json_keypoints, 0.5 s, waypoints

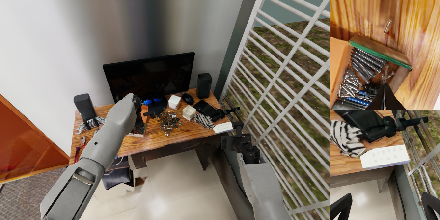R 586 -277 91, 77 -5 -63, 3 -99 12, 89. L 661 217 59, -1 0 -100, -95 -31 1, 2. Base. Camera 161 61 826, 63 0 -77, 0 -100 0
{"right": {"points": [493.1, -270.6, 167.4, 584.2, -223.0, 84.9, 587.1, -331.2, 97.7]}, "left": {"points": [662.3, 217.0, 178.8, 651.0, 213.6, 58.8, 672.0, 220.5, 58.7]}, "base": [0.0, 0.0, 0.000]}

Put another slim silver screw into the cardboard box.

{"left": {"points": [659.3, 218.8, 174.3, 647.7, 215.1, 54.5, 667.3, 221.4, 54.1]}}
